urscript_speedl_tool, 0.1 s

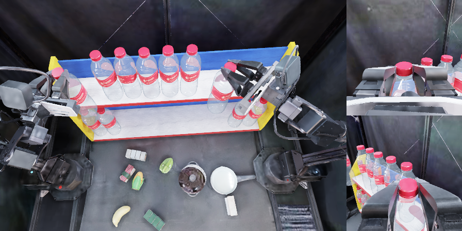R 129 450 331, -73 0 68, 68 0 73, 19. L -291 456 321, 14 1 99, 99 3 -14, 22. Camera 1038, -1 91 41, 100 1 0

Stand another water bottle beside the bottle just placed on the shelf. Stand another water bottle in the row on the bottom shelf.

speedl(in_tool([-0.064, -0.033, -0.058, -0.21, -0.03, -0.01]), a=5) # right
rq_move(255) # right
speedl(in_tool([-0.026, 0.015, -0.101, 0.03, 0.00, -0.02]), a=5) # left
rq_move(255) # left
